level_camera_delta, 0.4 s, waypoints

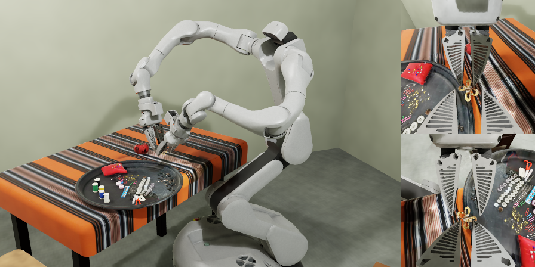R -189 734 1805, 25 91 -32, -79 0 -62, 22. L -162 734 1774, -41 74 54, 79 -1 61, 53. Camera 826, 0 34 94, 100 0 0

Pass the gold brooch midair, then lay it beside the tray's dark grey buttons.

R500500499500500500496 L496501503500499500499
